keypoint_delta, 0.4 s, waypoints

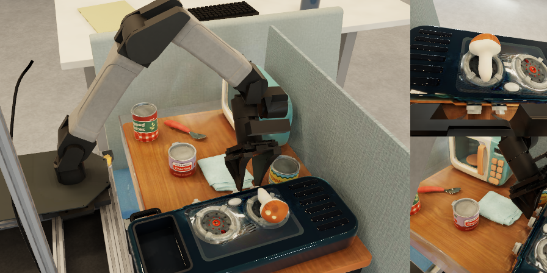R 106 665 668, 15 67 -73, -93 -16 -34, 41. Camera 692, 1 62 79, 100 -1 0

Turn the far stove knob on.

R512498494508498502499499500
